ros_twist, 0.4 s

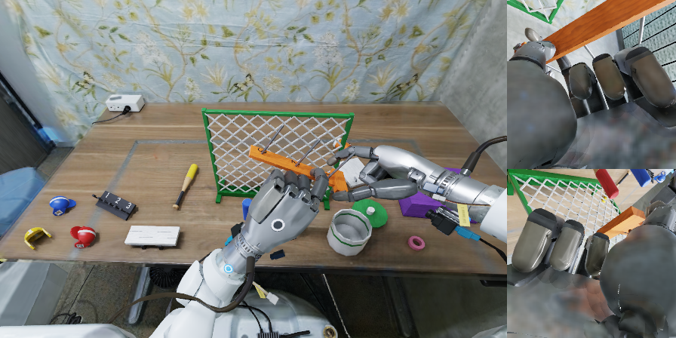R 343 -133 251, 3 79 -62, -99 11 9, 77, tips -64 -118 236, -65 -211 237, -22 -139 139, -2 -145 134, 13 -153 126. L 345 -80 272, 92 -38 -9, -2 -27 96, 3, tips -45 164 212, -48 178 214, -21 151 135, -3 156 125, 14 163 110. Camera 24 20 630, 69 2 -73, 1 -100 -2

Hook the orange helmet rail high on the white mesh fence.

right_twist: {linear: {x: 0.000, y: 0.003, z: 0.001}, angular: {x: 0.01, y: 0.02, z: 0.00}}
right_gripper: {position: 0.015}
right_thumb: {thumb_x: 0.011, thumb_y: -0.024, thumb_z: 0.002}
right_index: {index_x: 0.012, index_y: 0.027, index_z: 0.003}
right_middle: {middle_x: 0.000, middle_y: 0.000, middle_z: 0.000}
right_ring: {ring_x: 0.000, ring_y: 0.000, ring_z: 0.000}
right_little: {little_x: 0.000, little_y: 0.000, little_z: 0.000}
left_twist: {linear: {x: 0.000, y: 0.000, z: 0.000}, angular: {x: 0.00, y: 0.00, z: 0.00}}
left_gripper: {position: 0.000}
left_thumb: {thumb_x: 0.000, thumb_y: 0.000, thumb_z: 0.000}
left_index: {index_x: 0.000, index_y: 0.000, index_z: 0.000}
left_middle: {middle_x: 0.000, middle_y: 0.000, middle_z: 0.000}
left_ring: {ring_x: 0.000, ring_y: 0.000, ring_z: 0.000}
left_little: {little_x: 0.000, little_y: 0.000, little_z: 0.000}
